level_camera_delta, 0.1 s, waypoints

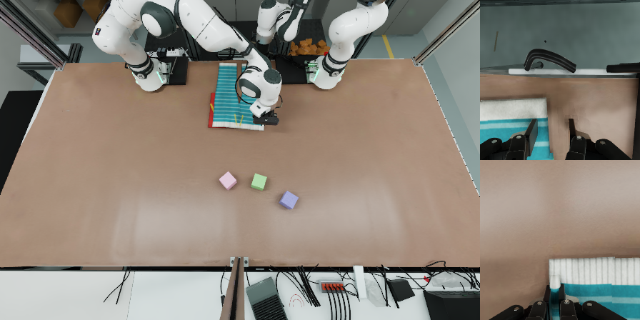R 118 921 543, 0 100 0, -100 0 6, 12. L 118 922 964, -1 100 0, 100 1 0, 40. Camera 937, -1 94 33, 100 2 0

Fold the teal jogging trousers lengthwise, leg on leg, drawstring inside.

R499503500500499500488 L504502498500500499461
